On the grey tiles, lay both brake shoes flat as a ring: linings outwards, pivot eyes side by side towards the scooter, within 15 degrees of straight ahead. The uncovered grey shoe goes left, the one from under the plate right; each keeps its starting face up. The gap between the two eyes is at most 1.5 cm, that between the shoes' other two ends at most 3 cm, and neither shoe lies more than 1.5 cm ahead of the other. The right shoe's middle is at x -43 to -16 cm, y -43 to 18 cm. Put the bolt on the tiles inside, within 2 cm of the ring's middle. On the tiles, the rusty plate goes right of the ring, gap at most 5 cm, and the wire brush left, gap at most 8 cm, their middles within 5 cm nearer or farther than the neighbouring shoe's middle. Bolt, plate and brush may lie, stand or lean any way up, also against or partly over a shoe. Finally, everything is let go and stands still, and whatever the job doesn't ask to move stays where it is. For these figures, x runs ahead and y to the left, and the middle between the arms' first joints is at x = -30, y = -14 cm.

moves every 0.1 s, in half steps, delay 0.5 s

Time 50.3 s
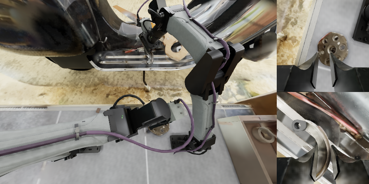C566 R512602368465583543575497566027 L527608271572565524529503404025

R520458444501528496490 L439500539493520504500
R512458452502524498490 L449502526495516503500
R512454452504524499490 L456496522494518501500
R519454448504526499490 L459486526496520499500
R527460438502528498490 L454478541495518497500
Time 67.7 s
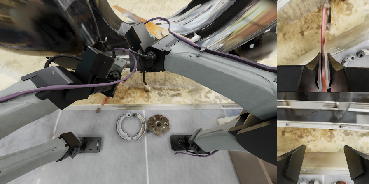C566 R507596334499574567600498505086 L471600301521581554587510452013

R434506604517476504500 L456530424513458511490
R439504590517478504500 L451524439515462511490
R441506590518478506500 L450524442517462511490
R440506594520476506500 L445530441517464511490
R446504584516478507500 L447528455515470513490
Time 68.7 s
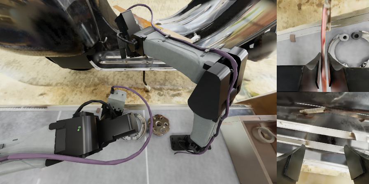C566 R492596361490564576598494518086 L472610270499580560596517479013

R457512555514482507500 L450512487519482512490
R461512552514484507500 L451510491517486512490
R463512545512484508500 L451504499515488513490
R465512543512484508500 L451502503515492513490
R467510543510486508500 L451502503515494513490
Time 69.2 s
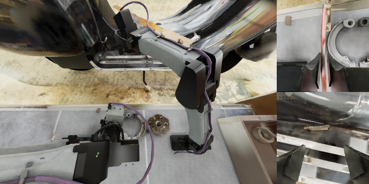C566 R488598372487559580597491522086 L470616259491578562598519491013

R466512541510486508500 L449502503514494515490
R466512541510486508500 L451502503514496515490
R471516535510486508500 L450498507514496517490
R472514531510488508500 L451496511512498518490
R474512529508488508500 L450494516510498518490
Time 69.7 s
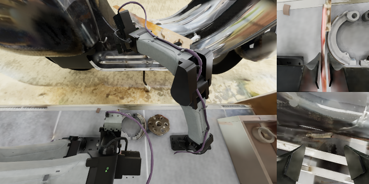C566 R485599376485556581596491525086 L469620254488577563598517498013

R475514526508488506500 L450490516510500518490
R477516524505488505500 L450490516510500518490
R477516524505488505500 L451492517510500518490
R478514521505490505500 L457490516508502517490
R483502516505492505500 L470488513507502513490
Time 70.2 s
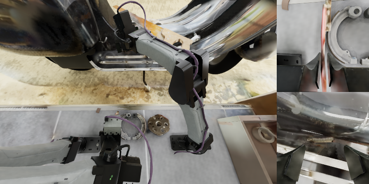C566 R484598378483554583596491525086 L469621252487575564599516501013

R486488511505496505500 L484488510506502507490
R492480508505498505500 L492490508
R495484505 L497494505
hold
R503504497
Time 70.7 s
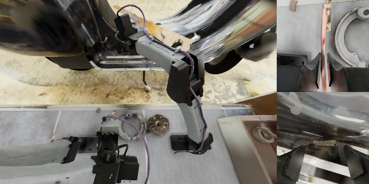C566 R482603380480554582595492529086 L465622253482573566598522502013

R503504497
R503504497
R503504497
R503504497
R503504497
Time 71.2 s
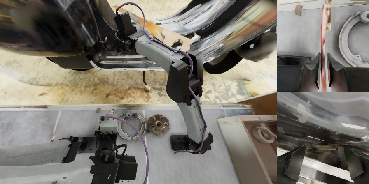C566 R481600382477551583595493531086 L463620254481571568597524502013

R503504497
R503504497
R503504497
R503504497 L502518498
R503504497 L504532499
R502504498 L508532498
R502516500500504498500 L516534496
R502526500500506498500 L521532495499500494490
R502532502498508498500 L518532496499500494490
R500534502500508498500 L518528496499500494490
R500540502500508500500 L518526496498500492490
R500542502500508500500 L518526496499500494490
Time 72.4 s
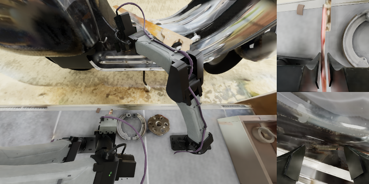C566 R481600382477551583595493531086 L461623254479570568596527502013

R500542502500508500500 L516528496
R499532504502508502500 L516524496
R497530505502506502500 L516522496
R497530505502506502500 L516522496499500494490
R497526503502506502500 L514518497
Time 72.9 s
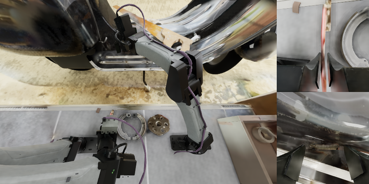C566 R481602382478552583595493530086 L462626254480571568597526502013

R498526502502506502500 L514516497
R498524502502506502500 L514512497
R498520502502506502500 L514512497
R497516503502506502500 L512510497
R497516503502506502500 L512510497
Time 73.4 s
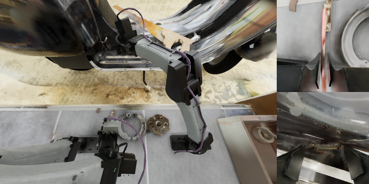C566 R481605382478552583595493530086 L462629254480571568597526502013

R498516502 L510508498
R500514502 L508506498
R500510500 L504504499
hold
hold
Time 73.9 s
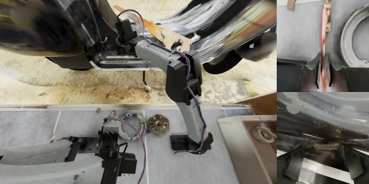C566 R481606382479552583595493529086 L463630254480571568597525502013

R500504498
R500504498
R500504498
hold
hold
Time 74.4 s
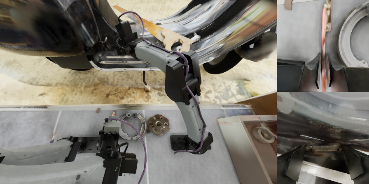C566 R482607383481551584596493526086 L463630254481571568597524502013

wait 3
L502504500
L502506500
R500502498498500498460 L502506498500500500516
R500502498498500498460 L502504498500500500516
R500502498500500498460 L500502498500500498514
R500502498498500498460
R502502498498500498460
hold
R501488494 L500478498
R500472490 L500454498
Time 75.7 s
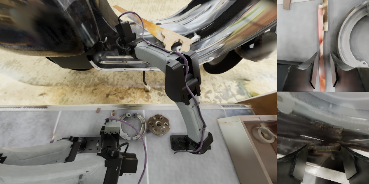C566 R482607383481550584596493526071 L464631254481571568597525502027

R503458479 L492426510498506500500
R505442470 L483402522498514502500
R505436468 L467404536501522506500
R506432466 L457418545505526513500
R506428466 L455436543506528517500
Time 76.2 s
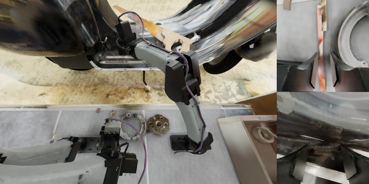C566 R482607383481551584596493526071 L464631254481571568597524501028

R508424472505498503490 L455450537506526519500
R507422476507500505490 L460462530506522519500
R508420480508500506490 L463468525506518517500
R506418482510500506490 L467474524506514515500
R507416484510500508490 L468474522505512513500
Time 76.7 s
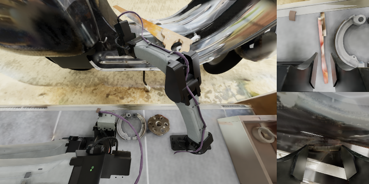C566 R482607380482554582596492526071 L464618258493574567599515493028

R505414485510500508490 L470476521505512511500
R505412487512500508490 L473476518505512511500
R505410487512500509490 L473478518504510509500
R503410487512500509490 L479482515504508507500
R504410489512500509490 L482484512504506507500
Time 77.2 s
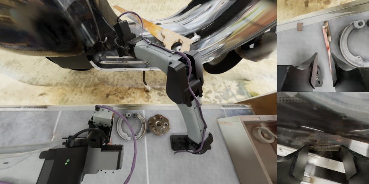C566 R482608378483556581596491527071 L461613262499573568597519482028

R502410491512500509490 L485488507503504505500
R500410492512500509490 L487490507
R503410493514500509490 L487490507
R501410494514500509490 L487490507
R501412496515500511490 L489492505
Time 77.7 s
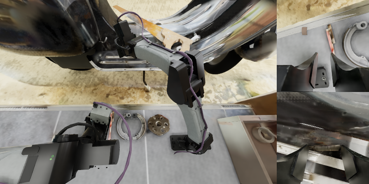C566 R483608377483557580596490527071 L459610264501573569595521477028

R500418500515500511490 L491494504
R500438502512502508490 L493498504
R499464506508502506490 L496498501
R497492507
R495504507
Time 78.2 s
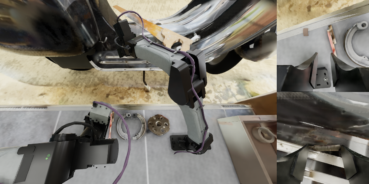C566 R483605375483557580596490527071 L458609265501572569594522475028

R495504507
R495504507
R495504505
R497506505
R497508505
